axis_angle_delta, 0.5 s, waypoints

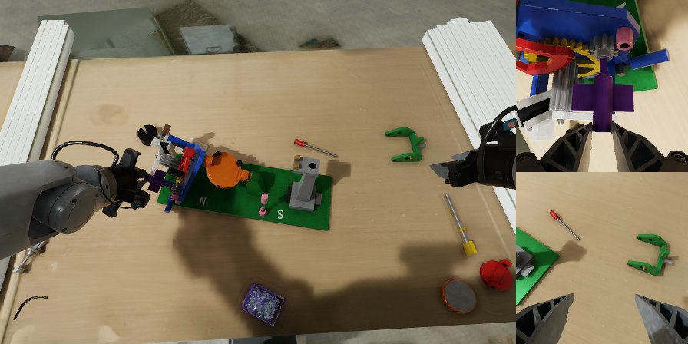R 371 -360 235, 54 19 -82, 34 -94 0, 50. L 425 258 128, 54 -20 -82, -70 44 -56, 15. Camera 101 15 757, 46 -2 -89, -5 -100 0

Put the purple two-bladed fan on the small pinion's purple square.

right position: 0.0 0.0 0.0
left position: -0.2 -0.5 -0.2; rotation: -0.94 0.34 -0.08 0.1; gripper: 0.0
